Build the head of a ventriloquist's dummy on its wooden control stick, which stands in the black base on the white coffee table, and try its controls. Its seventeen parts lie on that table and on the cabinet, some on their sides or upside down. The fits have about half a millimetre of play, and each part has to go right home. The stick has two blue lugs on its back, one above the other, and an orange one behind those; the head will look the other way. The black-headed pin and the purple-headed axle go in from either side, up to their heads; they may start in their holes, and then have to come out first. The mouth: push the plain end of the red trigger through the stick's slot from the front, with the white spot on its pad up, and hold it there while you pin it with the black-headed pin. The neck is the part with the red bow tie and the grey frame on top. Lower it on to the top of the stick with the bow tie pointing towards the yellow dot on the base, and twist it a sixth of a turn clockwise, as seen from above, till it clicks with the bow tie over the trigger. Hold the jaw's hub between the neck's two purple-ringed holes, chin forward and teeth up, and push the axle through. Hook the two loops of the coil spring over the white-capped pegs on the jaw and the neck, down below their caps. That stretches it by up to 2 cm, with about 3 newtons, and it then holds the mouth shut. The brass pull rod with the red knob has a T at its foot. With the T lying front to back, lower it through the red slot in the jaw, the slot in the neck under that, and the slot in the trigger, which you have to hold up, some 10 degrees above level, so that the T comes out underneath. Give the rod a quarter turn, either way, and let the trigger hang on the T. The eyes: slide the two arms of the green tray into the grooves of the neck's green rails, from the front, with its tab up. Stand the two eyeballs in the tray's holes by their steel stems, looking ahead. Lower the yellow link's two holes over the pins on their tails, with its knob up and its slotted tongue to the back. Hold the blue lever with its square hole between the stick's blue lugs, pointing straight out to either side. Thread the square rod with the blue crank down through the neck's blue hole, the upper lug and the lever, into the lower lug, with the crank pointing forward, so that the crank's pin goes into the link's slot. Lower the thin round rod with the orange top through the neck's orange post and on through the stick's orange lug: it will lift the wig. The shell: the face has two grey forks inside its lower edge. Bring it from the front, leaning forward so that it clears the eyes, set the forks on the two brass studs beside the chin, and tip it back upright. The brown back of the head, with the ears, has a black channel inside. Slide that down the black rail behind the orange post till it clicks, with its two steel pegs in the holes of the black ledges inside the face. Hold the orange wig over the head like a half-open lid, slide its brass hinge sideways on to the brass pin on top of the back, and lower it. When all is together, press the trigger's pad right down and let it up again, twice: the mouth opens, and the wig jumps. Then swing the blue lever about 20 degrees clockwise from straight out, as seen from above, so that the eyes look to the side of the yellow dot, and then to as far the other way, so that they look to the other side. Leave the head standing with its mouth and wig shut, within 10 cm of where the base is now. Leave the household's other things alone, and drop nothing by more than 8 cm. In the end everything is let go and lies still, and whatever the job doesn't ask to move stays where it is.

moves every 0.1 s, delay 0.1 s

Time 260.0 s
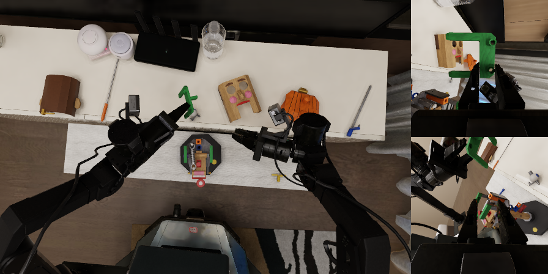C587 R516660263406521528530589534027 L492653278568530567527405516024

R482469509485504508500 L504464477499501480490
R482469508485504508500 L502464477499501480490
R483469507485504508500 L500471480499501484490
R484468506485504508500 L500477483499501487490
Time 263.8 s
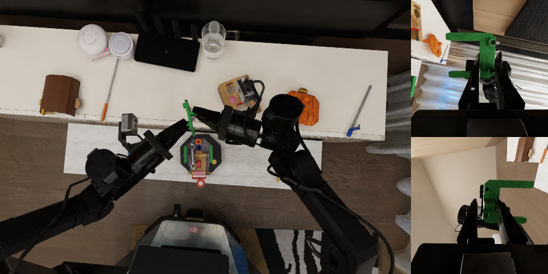C587 R494635271405509530504599484021 L492636268575509566495402519024

R499502501500500500485
R499502501500500500486
R499502501500500500486
R499502500500500500486
R499502500
R499502500
R499502500
R499502500
hold
L500500500500500500514
L500500500500500500510
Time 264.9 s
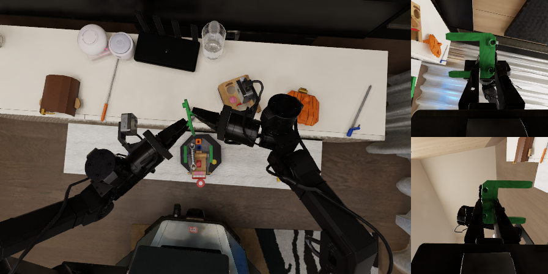C587 R494636272405509530505598483014 L492636268575509566495402518024

L496500498500500500507
L491500495
R501498500 L487500491
R501499500 L486500490
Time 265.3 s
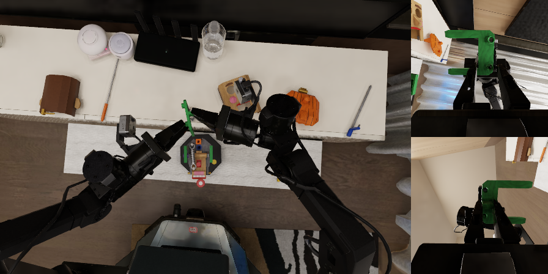C587 R493636271405510529505598483014 L491636266575509565495402519032

L489500493
R501498501 L490500495
R501498501 L491500496
L491500496
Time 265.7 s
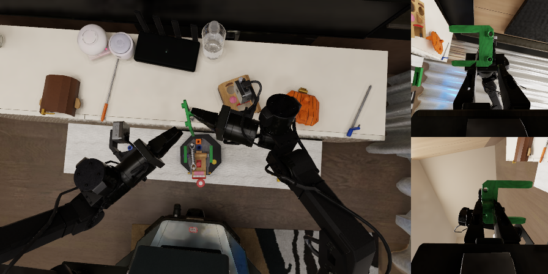C587 R493636271405510529505598483014 L487636263576509565495402519032

L492499496
L492499496
L492499496
L493500498
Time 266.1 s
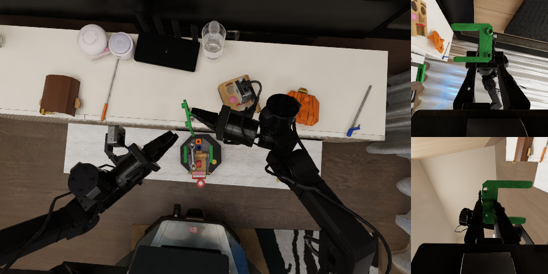C587 R493636271405510529505598483014 L485636261576509565495402519032

L495500500
L497501501
L498501502
L498501502
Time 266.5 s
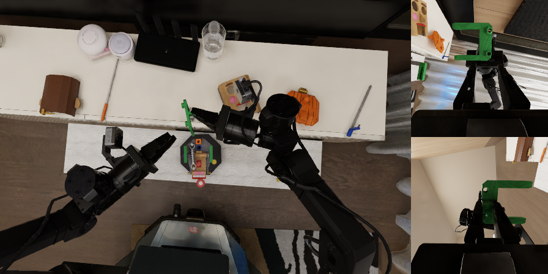C587 R493636271405510530505598483014 L484636260576509565495402519032

L498501502
hold
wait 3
L503506500502504504500
R500500499 L506512499503508507500
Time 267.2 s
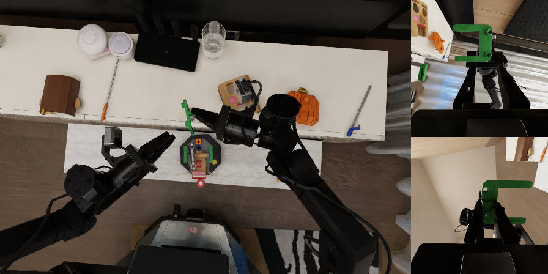C587 R493636271405510530505598483014 L484636261576509565496402518032

L507520499504512509505
L508525499504514510505
L506530498504515511506
L505529497504516510500
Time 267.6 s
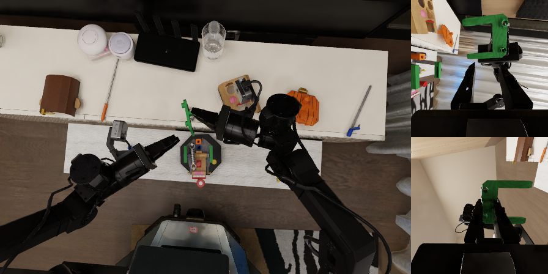C587 R493636271405510530505598483014 L487644259586515548512401510038

L501528497504517509506
L499528496504517507500
L495528496503517505500
L493528494502518504500
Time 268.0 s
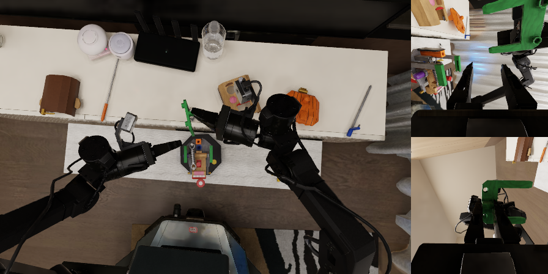C587 R493636271405510529505598483014 L487654255594521526522402499043

L489526494502518502500
L486523494502518499500
R498501497504500497490 L484518496501515497500
R496502495507500495490 L484514497500512496500
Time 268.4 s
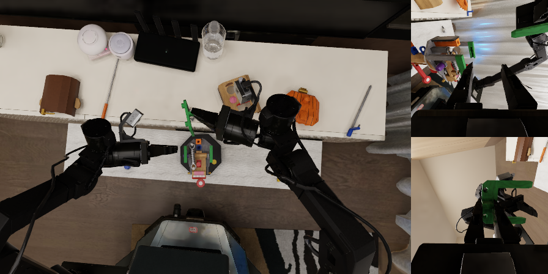C587 R493636272405510530505599484014 L483662252598520504520402491043

R494504490510498491490 L491508499500506498500
R492507486512497488490 L497504502
R492508484512497487490
R493507483513496487490
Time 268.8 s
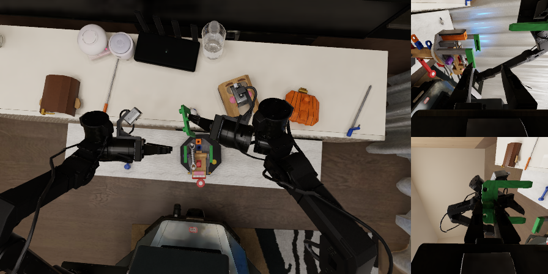C587 R491640268407519531520598500014 L479665252598517497517402490043

R494508481513495487490
R494509480513494487490
R495509480512493487490
R496508480512492488490
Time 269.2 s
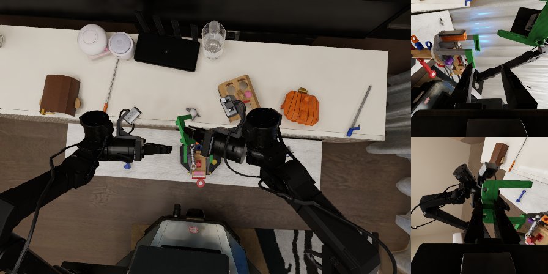C587 R489645261410533529540589523014 L479665252598517497517402490043

R497508480512491488490
R498509479511491487490
R499509479511490487490
R499509479511489488490
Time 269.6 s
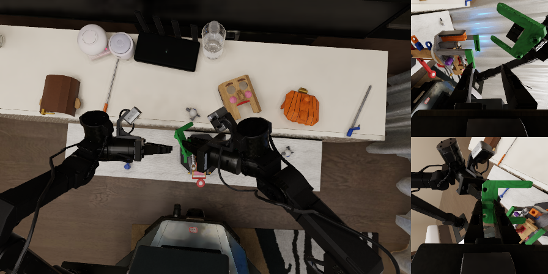C587 R489649254414544524551574544015 L479665252598517497517402490043

R500509480511489489490
R501509480510489488490
R502509479510488488490
R502508479510487489490
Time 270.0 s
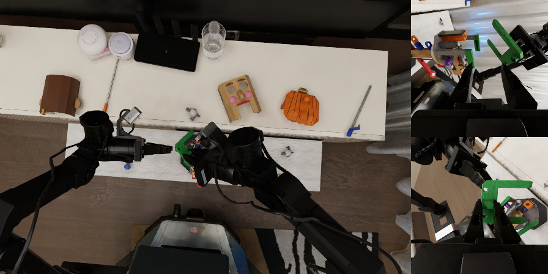C587 R489653247419556519554556563015 L480665252598517496517402490043

R503508480510487489490
R504509480510487489490
R504508479509487490490
R504509479509486490490
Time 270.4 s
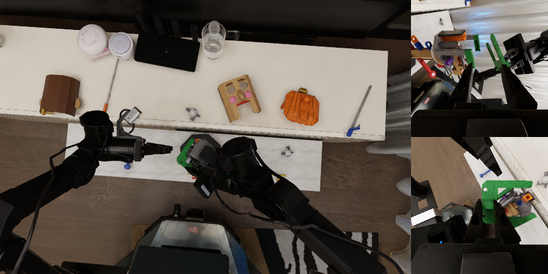C587 R491657240426565514548538579015 L480665252598517496517402490043

R505509480509485490490
R505509481508485490490
R506509481508485490490
R506509481508485490490
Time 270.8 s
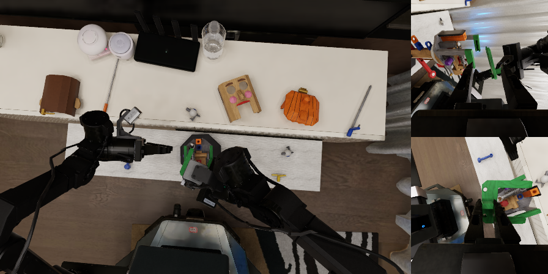C587 R493661234432573509536523591015 L480665252598517496517402490043

R506510481508484490490
R506510481508484491490
R505512482506485492490
R504512484505487492490
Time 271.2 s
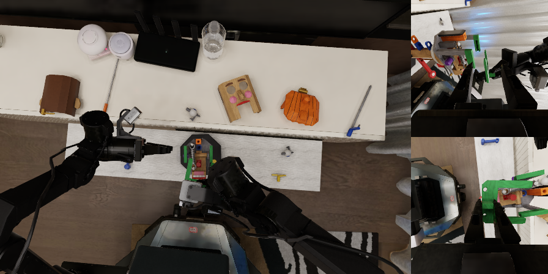C587 R496665227441581504517508598015 L480665252598517496517402490043

R503511488504489494490
R500510490502492496490
R499510493501495497490
R498509495501496498490
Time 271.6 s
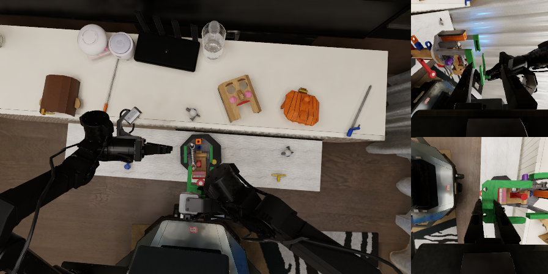C587 R497669223447585501504502600015 L480665252598517496517402490043

R498510495501496498490
R498509496502496498490
R498509496501496498490
R498507497501498498490
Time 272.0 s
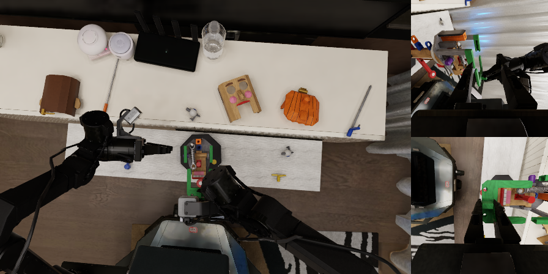C587 R497672221449586500499500600015 L480665252598517496517402490043

R498505498
R498502498
hold
hold
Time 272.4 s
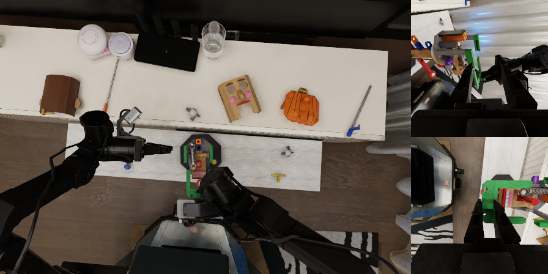C587 R496673221450587500498499600015 L480665252598517496517402490043

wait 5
R500500504
R500499507
R500499508
R501499509499501501490
R501499506
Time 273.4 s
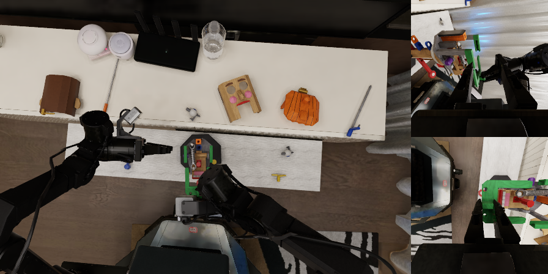C587 R496672223450586500498498600014 L480665252598517496517402490043

R501500504
hold
hold
hold
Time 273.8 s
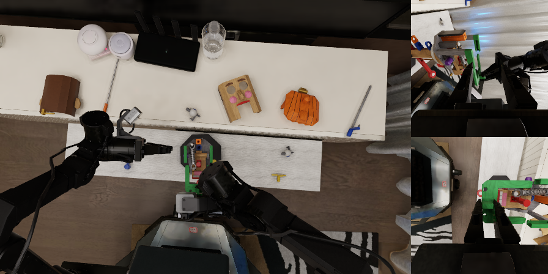C587 R496672224450586500499499600014 L480665252598517496517402490043

hold
R501499503
R501499505
R501499504
hold
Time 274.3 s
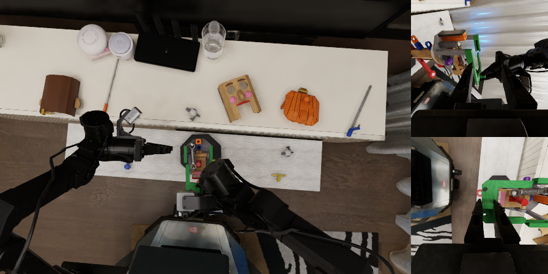C587 R496672225449586500499499600015 L480665252598517496517402490043

hold
hold
R499500503
R499500506
R499501507
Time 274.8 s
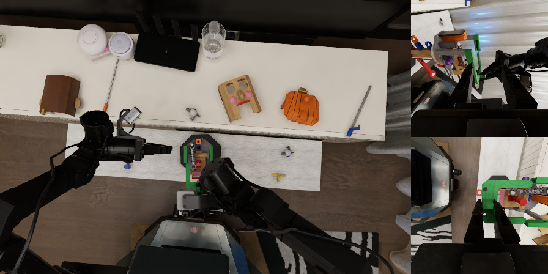C587 R496672226449586500499499600014 L480665252598517496517402490043

R500501507
R500501507
R500500507
R500500508
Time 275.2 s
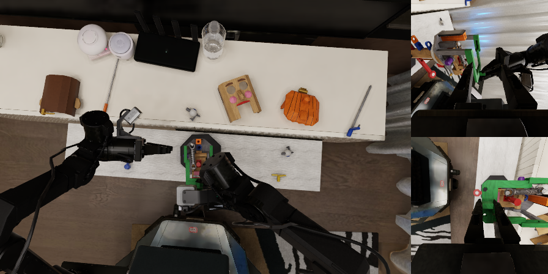C587 R496672228449586500498499600014 L480665252598517496517402490043

R500500508
R499500507
R499500507
R499500508
